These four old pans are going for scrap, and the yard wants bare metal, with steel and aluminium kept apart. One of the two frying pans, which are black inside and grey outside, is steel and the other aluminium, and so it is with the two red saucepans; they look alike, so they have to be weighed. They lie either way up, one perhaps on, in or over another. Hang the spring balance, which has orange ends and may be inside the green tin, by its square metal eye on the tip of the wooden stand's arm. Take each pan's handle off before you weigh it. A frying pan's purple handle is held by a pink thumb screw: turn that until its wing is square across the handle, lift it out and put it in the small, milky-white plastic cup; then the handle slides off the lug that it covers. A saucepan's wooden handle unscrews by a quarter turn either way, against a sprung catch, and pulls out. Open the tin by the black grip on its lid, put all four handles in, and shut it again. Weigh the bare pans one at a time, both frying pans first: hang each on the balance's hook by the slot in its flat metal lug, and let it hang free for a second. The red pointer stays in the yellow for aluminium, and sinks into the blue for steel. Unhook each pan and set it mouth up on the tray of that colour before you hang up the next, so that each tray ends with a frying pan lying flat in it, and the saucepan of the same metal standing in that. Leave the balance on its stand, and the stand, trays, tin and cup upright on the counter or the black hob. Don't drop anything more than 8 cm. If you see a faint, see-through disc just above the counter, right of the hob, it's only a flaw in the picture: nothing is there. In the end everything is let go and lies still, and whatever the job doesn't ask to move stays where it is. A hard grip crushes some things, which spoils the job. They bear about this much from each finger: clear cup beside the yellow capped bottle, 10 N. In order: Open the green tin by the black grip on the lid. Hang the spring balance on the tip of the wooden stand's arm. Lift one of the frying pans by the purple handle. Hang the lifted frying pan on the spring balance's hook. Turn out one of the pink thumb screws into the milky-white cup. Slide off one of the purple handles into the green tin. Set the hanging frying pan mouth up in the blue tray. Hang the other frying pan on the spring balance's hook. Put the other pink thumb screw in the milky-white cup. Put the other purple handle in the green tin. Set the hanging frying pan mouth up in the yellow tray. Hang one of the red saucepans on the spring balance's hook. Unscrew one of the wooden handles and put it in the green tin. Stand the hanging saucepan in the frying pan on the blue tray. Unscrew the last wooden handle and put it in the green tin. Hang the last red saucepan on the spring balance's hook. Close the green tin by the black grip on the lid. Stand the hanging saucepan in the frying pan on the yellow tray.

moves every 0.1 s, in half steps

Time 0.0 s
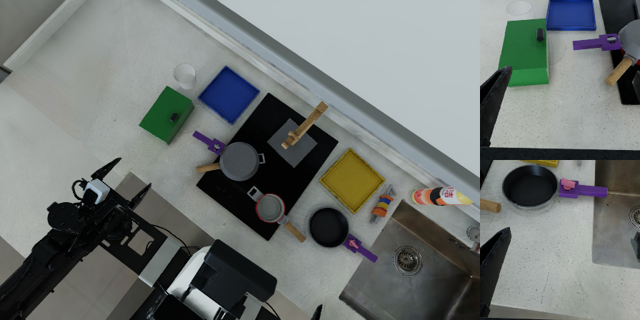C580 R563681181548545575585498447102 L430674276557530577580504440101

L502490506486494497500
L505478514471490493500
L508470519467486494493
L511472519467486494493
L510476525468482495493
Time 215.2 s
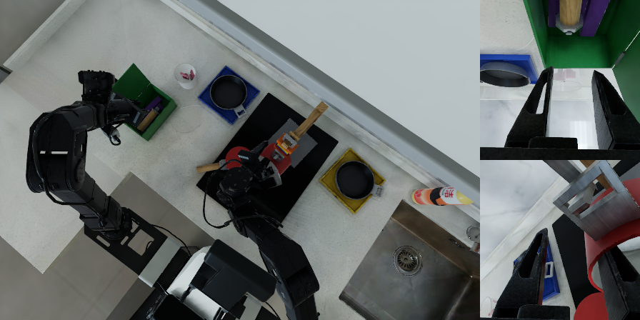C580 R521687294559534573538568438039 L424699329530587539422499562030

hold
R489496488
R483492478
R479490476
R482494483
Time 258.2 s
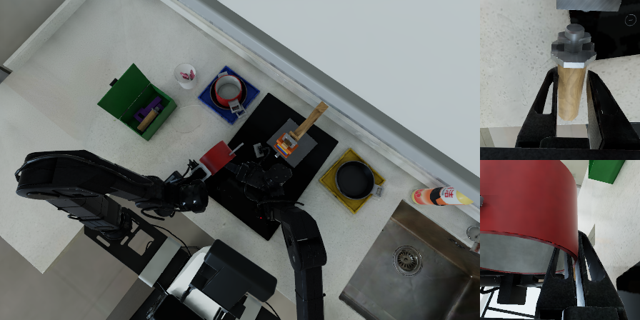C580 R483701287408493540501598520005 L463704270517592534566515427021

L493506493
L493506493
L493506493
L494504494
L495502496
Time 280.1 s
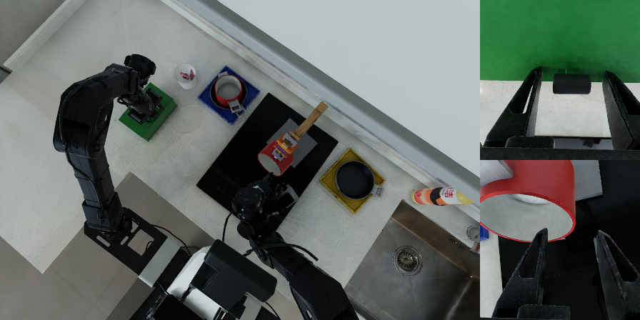C580 R526692271542561567560537428039 L429708326502600499559500581048

hold
L498478501
L498460501
L499448506
L499446506
L501466504
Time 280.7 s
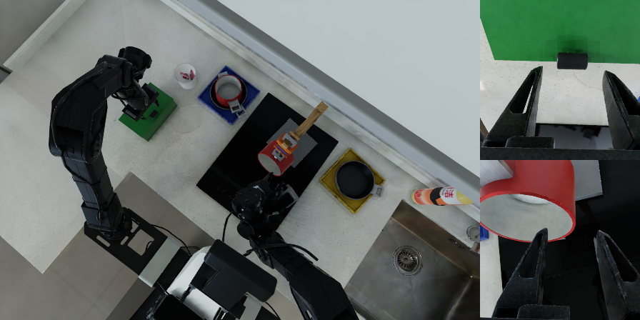C580 R526692271542561567560537428039 L429699326501600498559501581048

L501486504
hold
hold
hold
R503504501503500508500
R507508503506500515500
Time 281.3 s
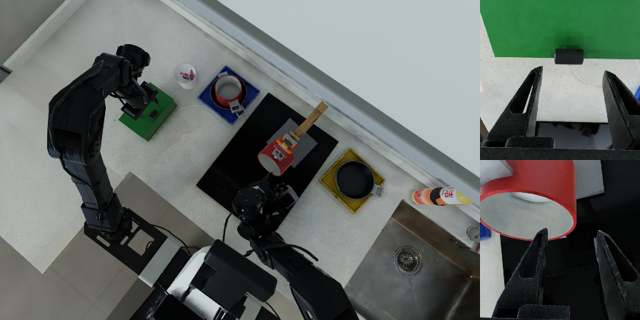C580 R526693271540562568559540429039 L429697326501600499559500581048

R511512502506500520500
R518512502506500520500
R513508501505500511500
R510502500
R504502499
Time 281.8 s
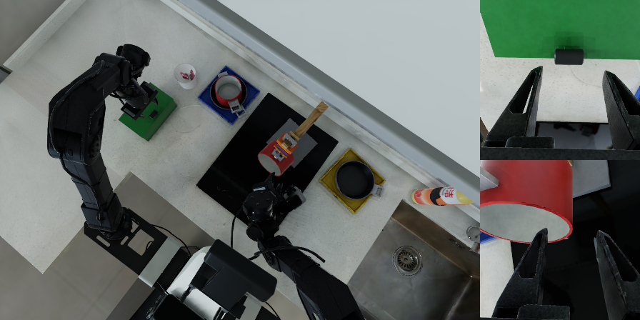C580 R527694272533563570554548431039 L429697326501600499559500581048

R503502501
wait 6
R505512511499500503496
R509522520
R511524524499500503500
R506520520498500501488
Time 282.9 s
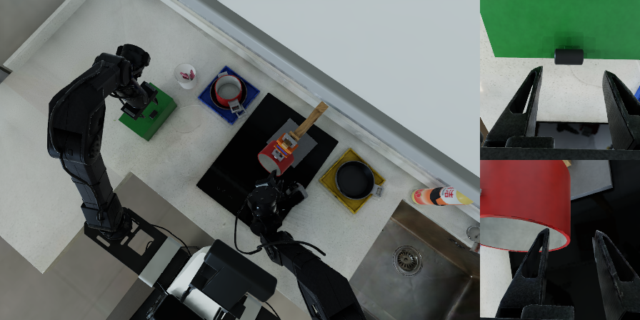C580 R529698275531564570553549431034 L429697326501600499559500581048

R507512517500500500489
R504510517500500500494
R505510514
R505510514
R503510512
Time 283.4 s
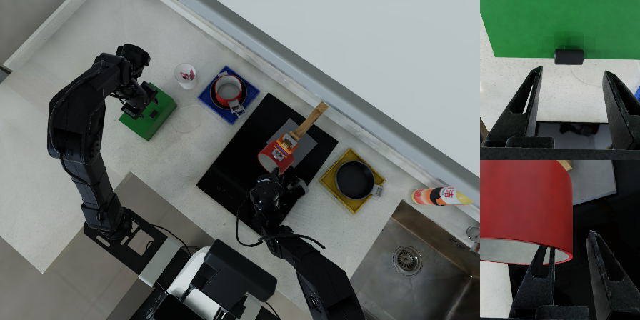C580 R530700278531564570553549431026 L429697326501600499559500581048

R504508509
R503506508
R502502506502500499474
R499502503502500499474
R498500501500500500489
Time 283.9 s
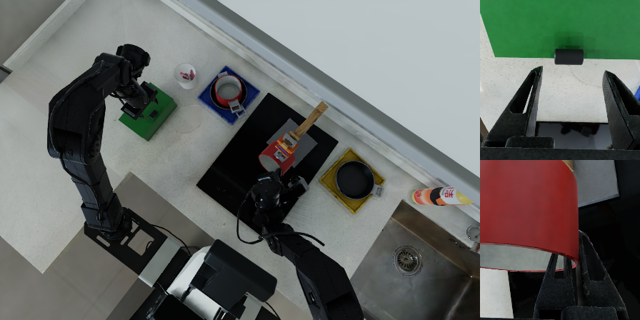C580 R531701279531564570553550431006 L429697326501600499559500581048

R498500501500500500495
R498500501500500500495
R498500501500500500495
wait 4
R499492498
R495484496498502497495
R495476496
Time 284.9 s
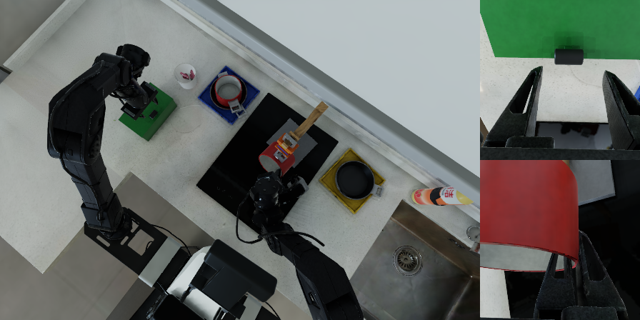C580 R531701279533565569554547430005 L429697326501600499559500581048

R492468498502500496495
R494466499
R492468498501502497495
R494476502
R496482505
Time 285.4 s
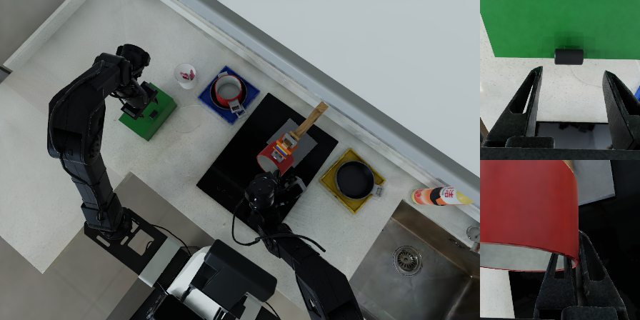C580 R529697278535565568555545429005 L429697326501600499559500581048

R499486503
R499488503
R499488503
R499490503
R499492503
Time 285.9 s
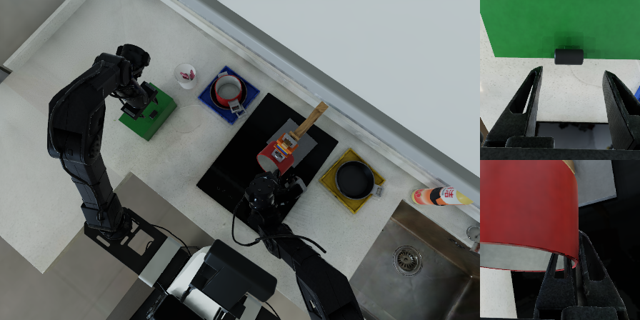C580 R529696278535564568555545429005 L429697326501600499559500581048

R499496503
hold
hold
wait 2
R496494498
R494490494
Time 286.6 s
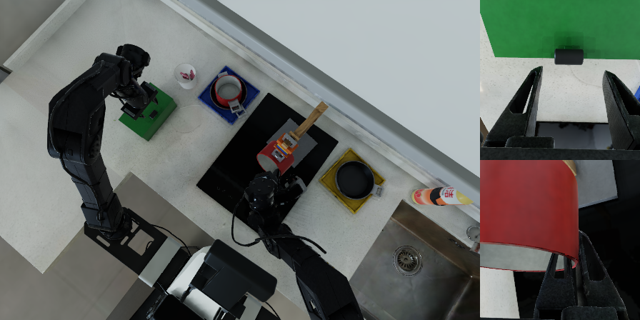C580 R529695278535564569554546429005 L429697326501600499559500580048

R489484491502498499495
R487484487
R484486484
R486492483
R489496483
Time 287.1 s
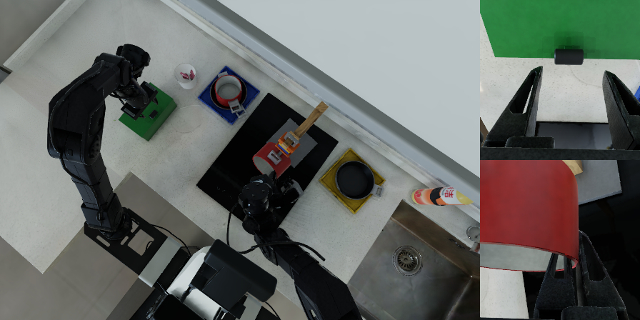C580 R526691276535562570554547431005 L429697326501600499559500581048

R490500485
R490502485
R490500485
R490500485
R494502487
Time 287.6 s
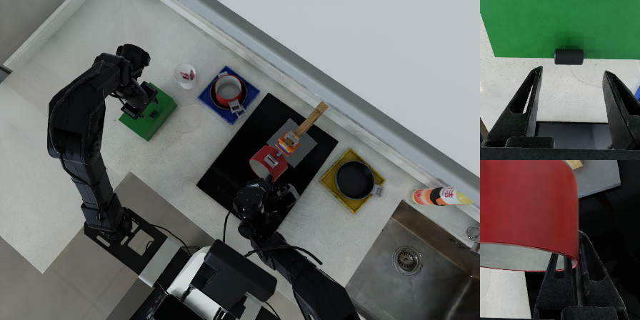C580 R523690273535562570554547431005 L429697326501600499559500581048

R496504491
R500504493
R501504494
R502504496
R502504496
R501504497
R501504497
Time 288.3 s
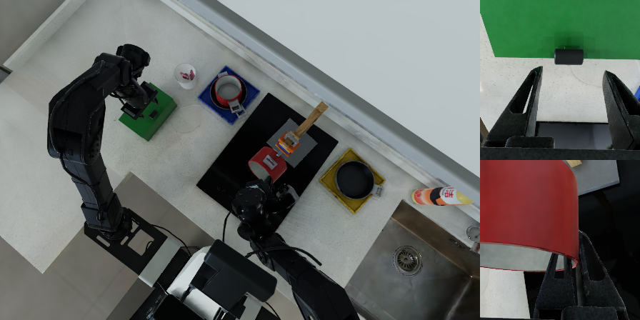C580 R523690272535563570555547430005 L429697326501600499559500580048

hold
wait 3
R502498474497504509495
R504498452492508517495
R518494442490510524495
R534494443489514529495
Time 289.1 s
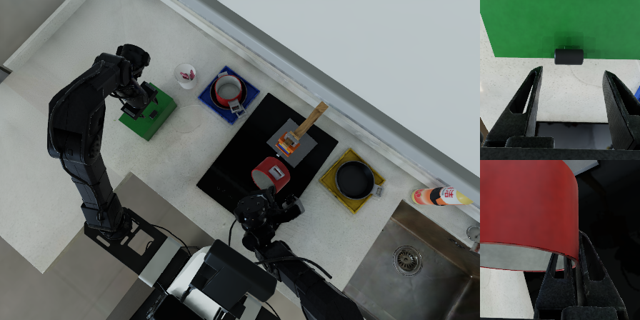C580 R524690263530571564543550424005 L429697326501600499559500580048

R548496450487518531495
R554500459484520530495
R555504467486520529495
R556504476487520528495
R559506484489522529495
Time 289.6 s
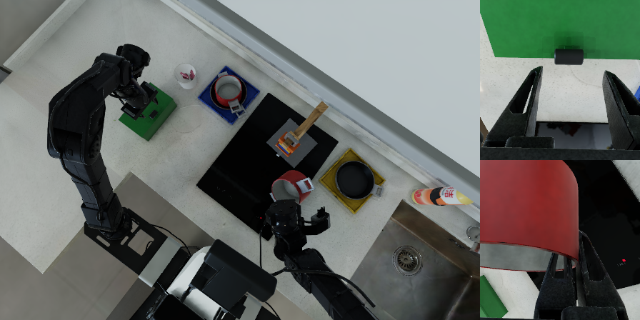C580 R536692254517585550515548413005 L429697326501600499559500580048

R561510490487524531495
R562508502489526529495
R561508507490526528495
R562510513490524528495
R564514517490524528495
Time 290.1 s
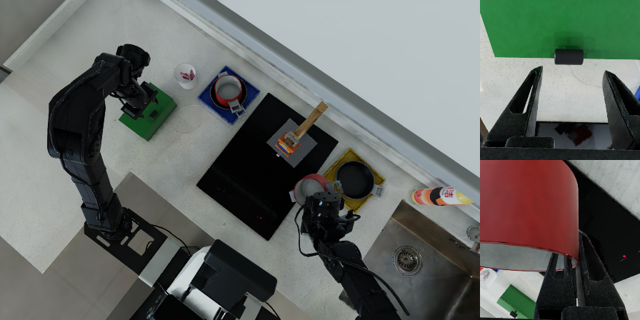C580 R549694254501592539485538409005 L429697326501600499559500581048

R566518523490526528495
R566520526489526529495
R566522533489526529495
R568522536490526528495
R567524539490526528495
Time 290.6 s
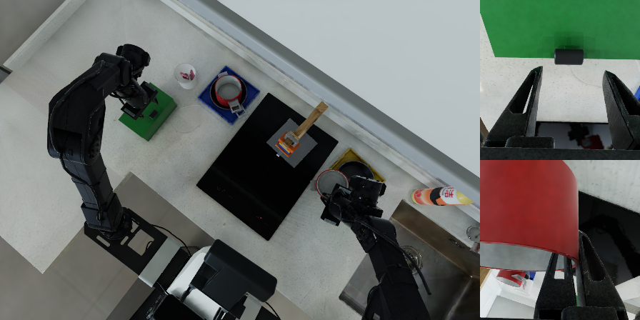C580 R563699260482593531457521412005 L429697326501600499559500580048

R567524542489526527495
R545516530494516516495
R546512522497516514495
R549510515496518519495
R557512517498518516495
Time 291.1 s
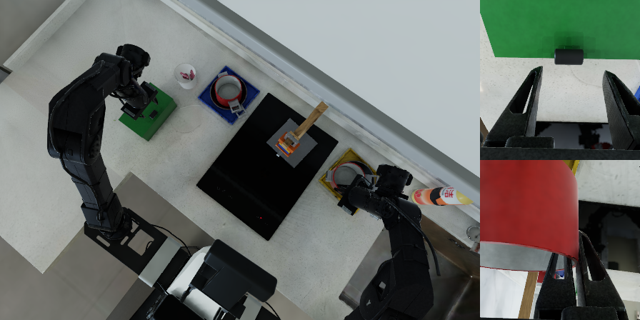C580 R575702266471591530441508419005 L429697326501600499559500580048

R549512508499516513495
R537506501501512512495
R532502500501510509495
R527502501500508507495
R522504500500506507495
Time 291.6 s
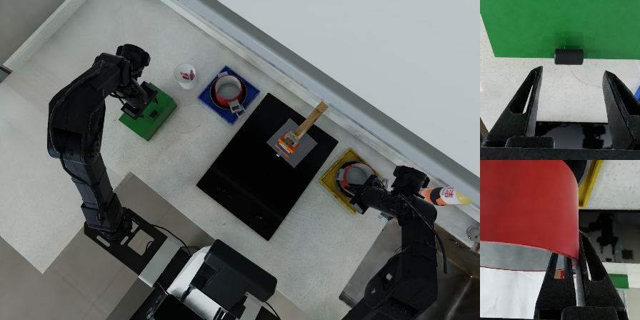C580 R583704267467589532434503425005 L429697326501600499559500581048

R520504501502506506495
R519502499501506504495
R517502500501506504495
R517502500501506504495
R512502499501504504495
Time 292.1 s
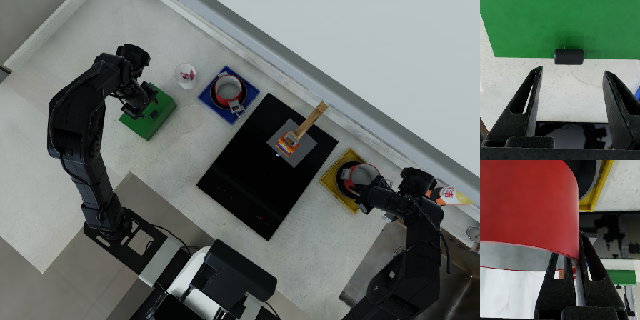C580 R586704267465587534431501428005 L429697326501600499559500581048

R506500498
hold
hold
hold
hold
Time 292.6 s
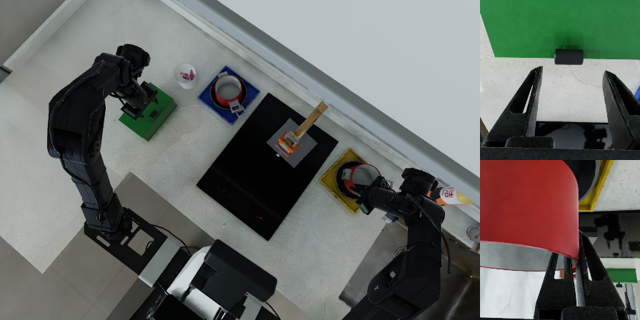C580 R587704267465587534431500428005 L429697326501600499559500581048

hold
hold
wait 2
R501516502
R499528503499498498495
R498530501
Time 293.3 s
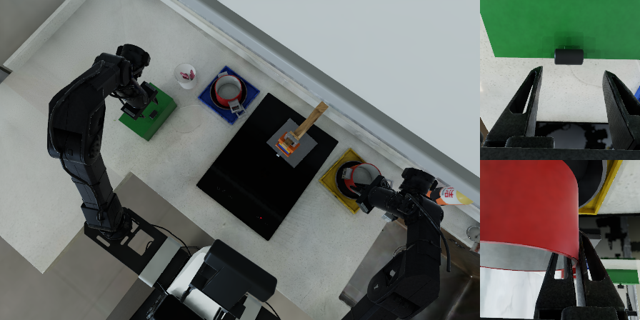C580 R587707267465587535430501428005 L429697326501600499559500581048

R496528498
R497524499
R497520499
R497514499
R496514498
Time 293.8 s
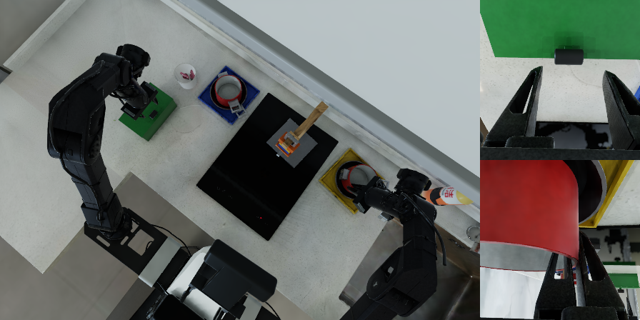C580 R587711267464587535430500428005 L429697326501600499559500581048

R497514499
R497518499
R499514498
R498510497
R496504498
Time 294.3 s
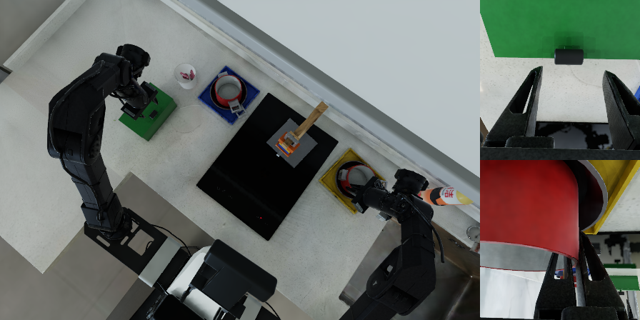C580 R587713267464587534431500428005 L429697326501600499559500581048

hold
hold
hold
R498500501502500499514
R498498501502500499514
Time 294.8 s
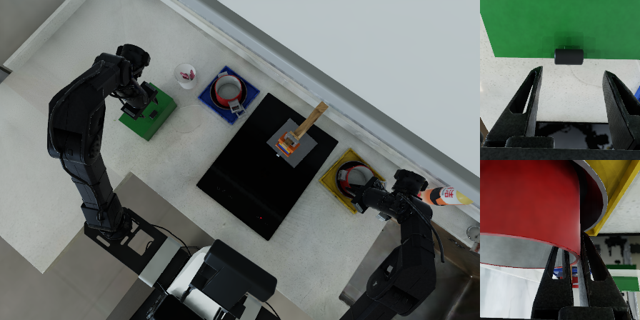C580 R587713267465587535431501428012 L429697326501600499559500581048

R497498499500500500510
R496504498
R499506498
R499504498
R499504498
R506484494
R513462487
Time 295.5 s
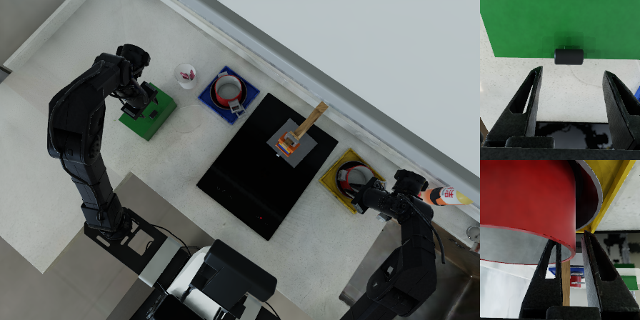C580 R587712266464587533431499428017 L429697326501600499559500580048

R519446485
R525436488
R518456495
R510480500
R506496501
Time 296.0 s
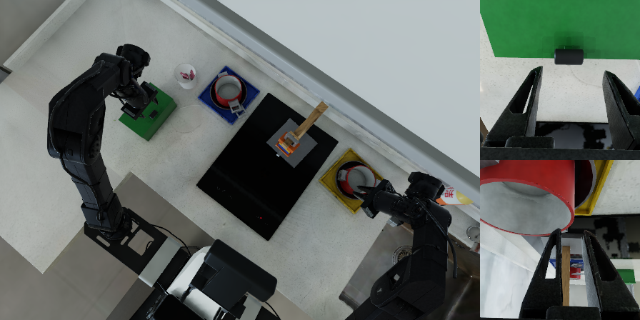C580 R589703264465587534431501428017 L429697326501600499559500580048

R504498499
R504498499
R504498499
R504498499
hold
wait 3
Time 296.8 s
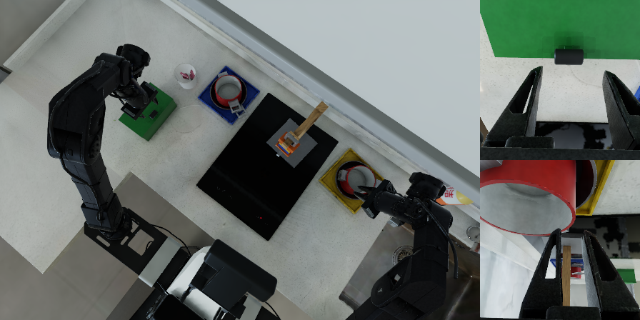C580 R590703264465587535431501428017 L429697326501600499559500580048

R494476480500500500518 L494476492500500500511
R486454461500500500518 L489450483500500500511
R484436451502500499526 L485434481502500499517
R482434449502500499519 L484430484504500499512
R486452458500500500527 L492458491503500501506
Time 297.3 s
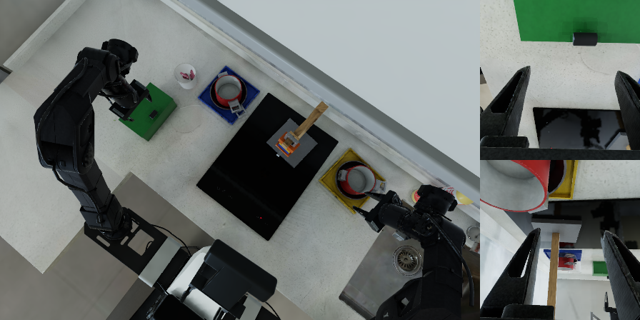C580 R587692255465587535431502428055 L426686322501600499559500581069

R491472472498500501519 L499484498
R492484481498500501509
R493488486
R495488486
R497488488
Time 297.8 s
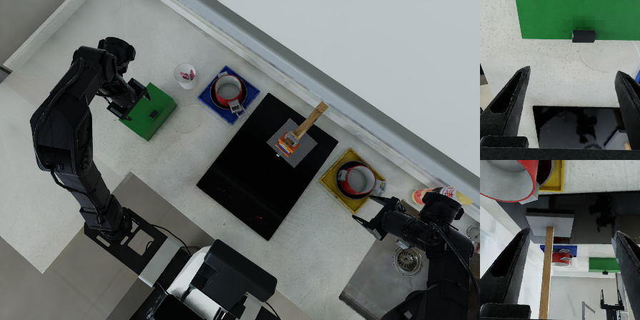C580 R586688251465587535431501428069 L426684322501600500559499580070

R495488486
R494488487
R496492491
R497496495
R498500497
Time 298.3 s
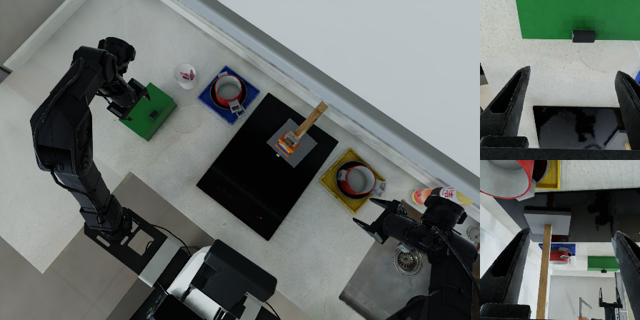C580 R585686250465587535431501428069 L426684322501600500559499580070

R498500497
hold
hold
hold
hold
hold
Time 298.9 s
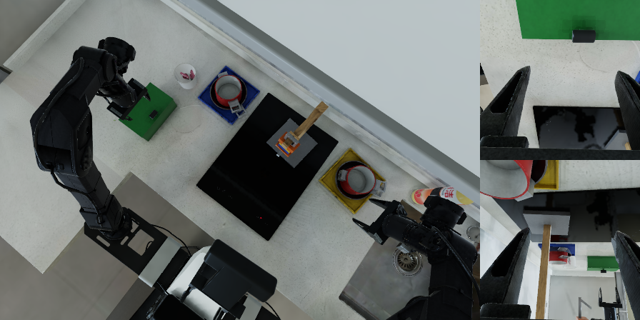C580 R585686249465587535431501428069 L426684322501600500559500580070

hold
hold
hold
hold
hold
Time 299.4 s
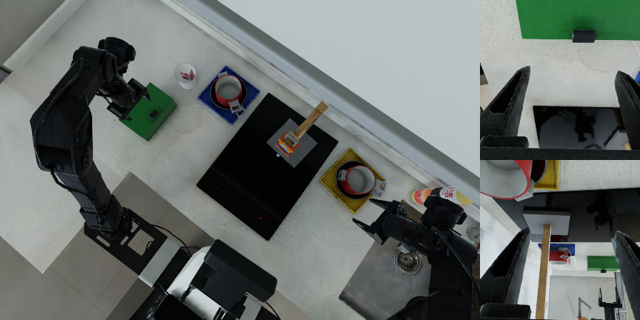C580 R585686249465587535431501428069 L426684322501600500559500580070

hold
hold
hold
hold
hold
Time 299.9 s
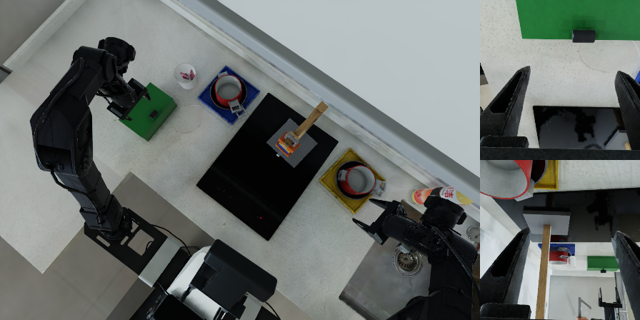C580 R585686249465587535431501428069 L426684322501600500559500580070

done
